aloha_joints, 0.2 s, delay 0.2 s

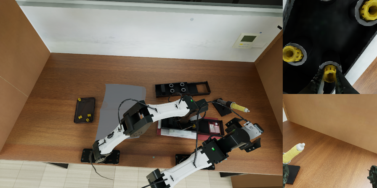R joints -61 11 21 -23 -1 0, 115 -443 246, 49 -84 -21, -86 -50 0, 93. L joints -67 132 114 -67 0 0, 189 -181 79, 4 -8 -100, -92 -40 -1, 15. Camera -145 38 925, 52 1 -85, 5 -100 2
[-1.166, 2.303, 1.986, -1.168, -0.005, -0.001, 0.16, -1.059, 0.195, 0.372, -0.397, -0.012, 0.002, 0.99]

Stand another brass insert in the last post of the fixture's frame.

[-1.167, 2.311, 1.992, -1.166, -0.009, -0.001, 0.34, -0.808, 0.385, 0.436, -0.354, 0.226, 0.298, 0.98]
